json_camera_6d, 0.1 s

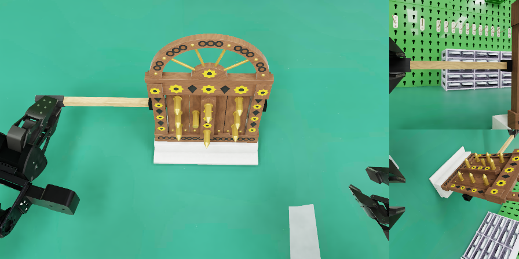R 261 84 701, -44 -30 84, 73 -67 14, 33. L -258 -39 822, 36 -81 47, 0 50 87, 20. Camera 832, 0 -50 -86
{"right": {"position": [0.261, 0.084, 0.701], "rotation": [-0.520, -0.679, -0.518, 0.731, -0.668, 0.143], "gripper": 0.033}, "left": {"position": [-0.258, -0.039, 0.822], "rotation": [0.934, 0.310, -0.178, 0.000, 0.499, 0.867], "gripper": 0.020}}

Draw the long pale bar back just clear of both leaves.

{"right": {"position": [0.261, 0.085, 0.701], "rotation": [-0.519, -0.680, -0.518, 0.731, -0.667, 0.143], "gripper": 0.033}, "left": {"position": [-0.265, -0.040, 0.821], "rotation": [0.934, 0.312, -0.172, -0.005, 0.495, 0.869], "gripper": 0.000}}
